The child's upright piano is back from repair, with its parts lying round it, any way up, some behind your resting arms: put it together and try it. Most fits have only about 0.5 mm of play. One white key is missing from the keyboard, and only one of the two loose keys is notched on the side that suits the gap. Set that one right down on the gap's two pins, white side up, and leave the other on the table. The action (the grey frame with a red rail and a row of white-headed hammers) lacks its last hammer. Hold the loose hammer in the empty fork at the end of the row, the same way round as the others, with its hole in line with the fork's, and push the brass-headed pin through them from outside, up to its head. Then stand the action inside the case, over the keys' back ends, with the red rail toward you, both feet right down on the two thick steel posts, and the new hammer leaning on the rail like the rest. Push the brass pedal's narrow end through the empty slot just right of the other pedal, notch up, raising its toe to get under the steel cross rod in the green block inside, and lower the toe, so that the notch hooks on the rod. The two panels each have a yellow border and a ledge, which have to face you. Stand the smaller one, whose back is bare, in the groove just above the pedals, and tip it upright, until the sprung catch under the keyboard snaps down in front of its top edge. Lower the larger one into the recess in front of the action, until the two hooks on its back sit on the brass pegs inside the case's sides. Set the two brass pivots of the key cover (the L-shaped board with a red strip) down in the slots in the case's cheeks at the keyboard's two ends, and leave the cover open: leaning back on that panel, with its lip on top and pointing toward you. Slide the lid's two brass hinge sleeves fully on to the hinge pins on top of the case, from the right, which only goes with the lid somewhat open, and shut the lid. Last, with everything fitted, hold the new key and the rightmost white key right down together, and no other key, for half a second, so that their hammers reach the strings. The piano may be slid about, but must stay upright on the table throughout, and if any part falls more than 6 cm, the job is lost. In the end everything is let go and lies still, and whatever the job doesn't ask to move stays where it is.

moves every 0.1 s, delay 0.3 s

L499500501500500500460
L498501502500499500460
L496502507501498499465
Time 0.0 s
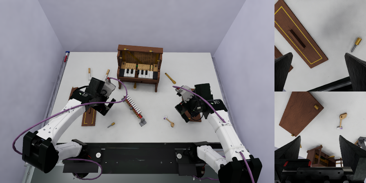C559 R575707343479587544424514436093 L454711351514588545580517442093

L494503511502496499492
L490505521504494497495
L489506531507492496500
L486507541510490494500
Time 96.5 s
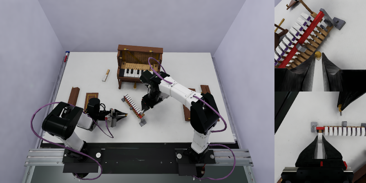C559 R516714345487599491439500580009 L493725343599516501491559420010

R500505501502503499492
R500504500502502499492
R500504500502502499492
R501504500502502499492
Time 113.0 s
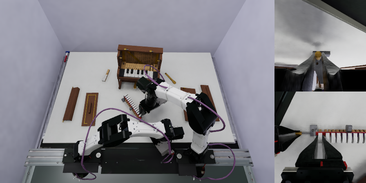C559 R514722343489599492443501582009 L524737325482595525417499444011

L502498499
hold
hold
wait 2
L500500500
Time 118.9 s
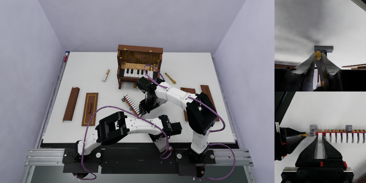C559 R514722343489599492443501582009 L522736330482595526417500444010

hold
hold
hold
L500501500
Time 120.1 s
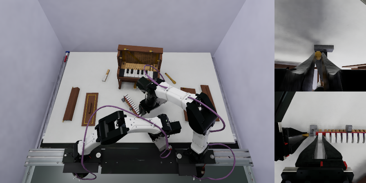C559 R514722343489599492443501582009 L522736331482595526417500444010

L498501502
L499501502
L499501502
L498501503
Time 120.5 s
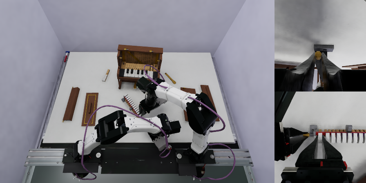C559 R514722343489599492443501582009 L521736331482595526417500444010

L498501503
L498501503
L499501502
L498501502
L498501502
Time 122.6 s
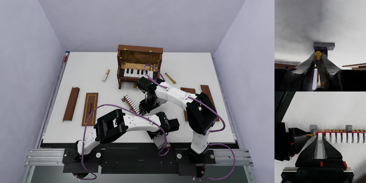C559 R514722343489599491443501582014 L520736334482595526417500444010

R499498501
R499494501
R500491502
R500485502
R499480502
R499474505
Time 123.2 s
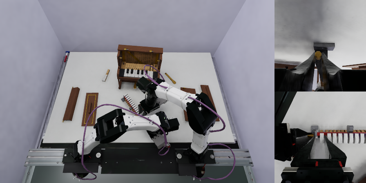C559 R514722343489599491443501582020 L520736334482595526417500444010

R501471508
R505471510
R507473511
R508477509
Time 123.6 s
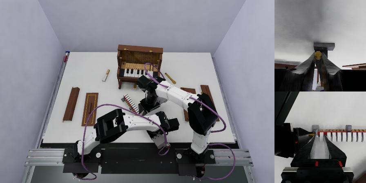C559 R514718343489599491443501582020 L520736334482595526417500444010

R506481506
R505485504
R504487504
R504487506
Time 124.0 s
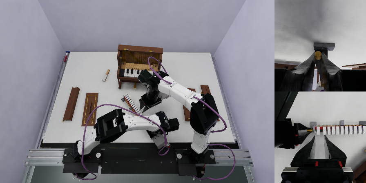C559 R515711346488599492445500583020 L520736334482595526417500444010

R504488507
R503489506
R502492505
R502494504
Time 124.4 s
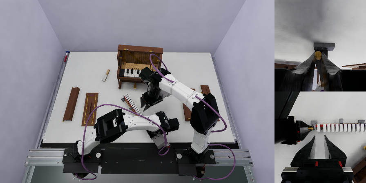C559 R516707347488599491444500583020 L520736334482595526417500444010

R501496504
R501497504
R500498504
R499498504
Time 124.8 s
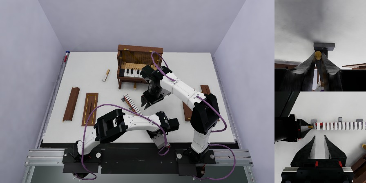C559 R517705347488599492444500583020 L520736334482595526417500444010

R499499505
R499499505
R499500504
R499502502
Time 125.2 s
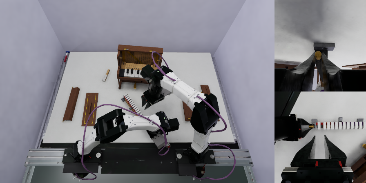C559 R517705347488599491444501583020 L520736334482595526417500444010

R500504501
R499504501
R500504500
R500502500
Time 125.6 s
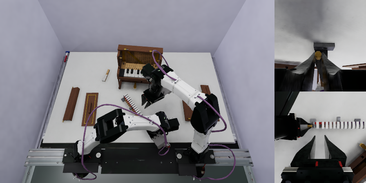C559 R517703348487599492443499582020 L520736334482595526417500444010

hold
hold
hold
L499500501
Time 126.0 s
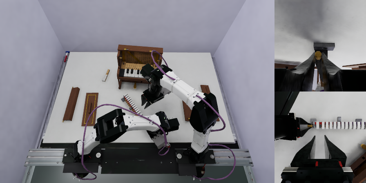C559 R517704348488599491443500582020 L520736334482595526417500444010

L499500502
L499500503
L498500503
L498500503
L498500504
L497500504
L497500504500501500490
L497500504
L497500504
L497500504
L496500504
L496500504
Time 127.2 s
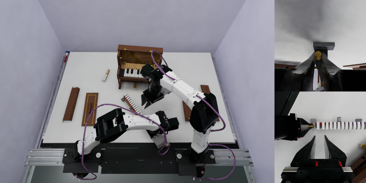C559 R517704348488599491443500582020 L520736335482595526417499444010

L496500504
L496500504
L496500504
L496500503
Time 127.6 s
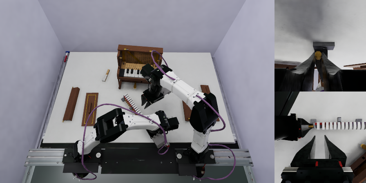C559 R517704348488599491443500582020 L520736335482595526417499445010

L496500502
L497499501
L497499500
L497499500
L497499499
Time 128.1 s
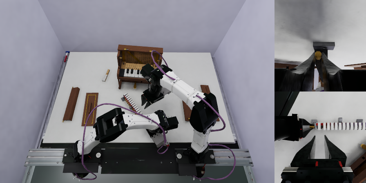C559 R517704348488599491443500582020 L519736336482595527417500445010

L498499499
L498499499
hold
L499500499499499501514
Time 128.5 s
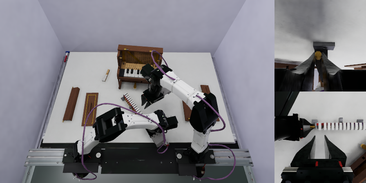C559 R517704348488599491443500582020 L519736337483595527417501445010

L499500499499499501510
L499500499499499501509
hold
L501499498
L502499498
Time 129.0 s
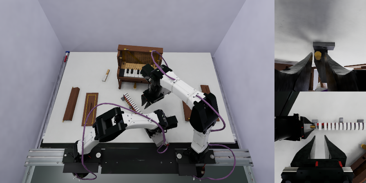C559 R517704348488599491443500582020 L519736337483595527417501444021

L504499497
L505500496
L507502495500500499500
L508504492
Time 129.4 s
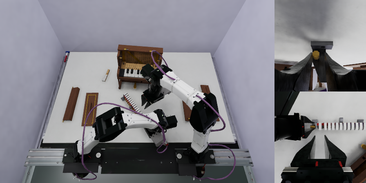C559 R517704348488599491443500582020 L518736337481595526417499444021

L510505489499500499500
L511506487498500499500
L510508486
L507509489
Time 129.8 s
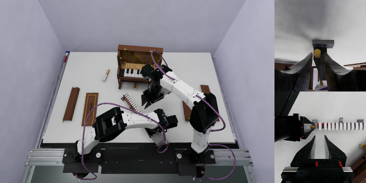C559 R517704348488599491443500582020 L519735337482595526417500444021

L506509489498499501500
L507509489
L507508489
L507508489499499500500
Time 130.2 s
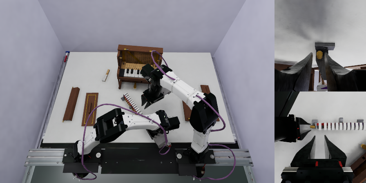C559 R517704348488599491443500582020 L521735334484596525417500444021

L505508490
L504508492
L504507494
L503507495500499500479
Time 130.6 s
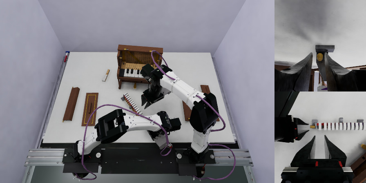C559 R517704348488599491443500582020 L523735333484596524417500444021

L503507495500500501479
L503507495500500501488
L503507495
L502505497
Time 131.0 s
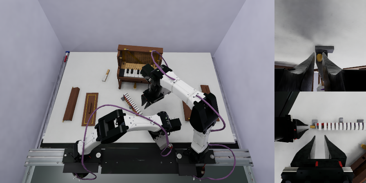C559 R517704348488599491443500582020 L523736332484596523418500443006

hold
hold
L501499501
L501499501
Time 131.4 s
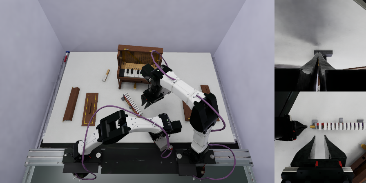C559 R517704348488599491443500582020 L523738331483596523417499444000

L501499501
L501499501
hold
L501499501
L501499501
L501499501
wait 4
L500499503
L499499504
L498499506
L497499507
L496499507
L494499509
L493499509
L492499508
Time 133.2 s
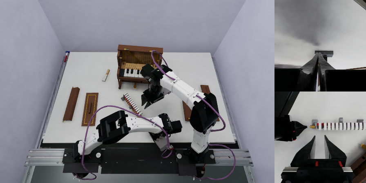C559 R517704348488599491443500582020 L524738331484596523418500443000

L492499506
L491498506
L490498505
L490497506
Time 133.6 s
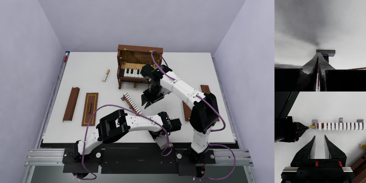C559 R517704348488599491443500582020 L523738333484596523418500442000

L492497503
L495496501
L496495499
L496495499
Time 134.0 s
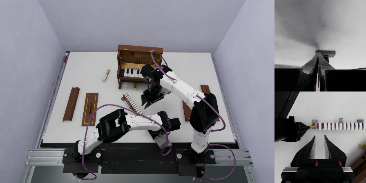C559 R517704348488599491443500582020 L522739334483596523418499443000

L495495502
L493495505
L493495506
L493495505
L492495505
L491495505
L491494505
L492494504
L493493504
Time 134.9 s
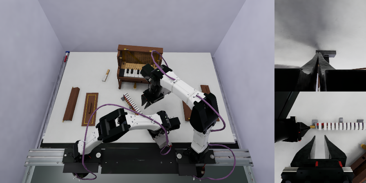C559 R517704348488599491443500582020 L522739334483596523418499443000

L493493503
L494492503
L493492503
L495492503
L496494502
